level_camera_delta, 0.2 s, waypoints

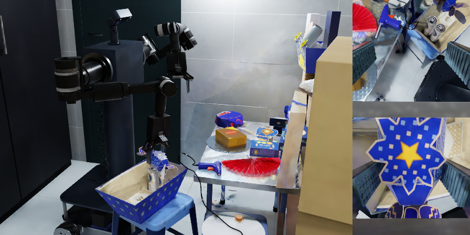R -91 734 1468, -9 100 -1, -75 -8 -66, 65. L 14 512 1752, 9 84 -54, -99 -1 -17, 83. Camera 822, 0 34 94, 100 0 0

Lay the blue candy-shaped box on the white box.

R485509486495522501499 L500500500500500500501
